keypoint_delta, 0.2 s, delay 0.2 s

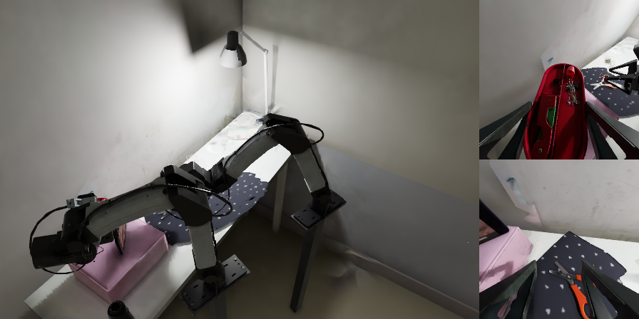R -252 871 780, -81 51 28, 37 7 93, 65. L -398 755 577, -27 51 82, 95 2 31, 77. Camera 982, 0 67 74, 100 0 0

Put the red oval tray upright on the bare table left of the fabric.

R483503484491476506486478499 L448518410434489502467494462
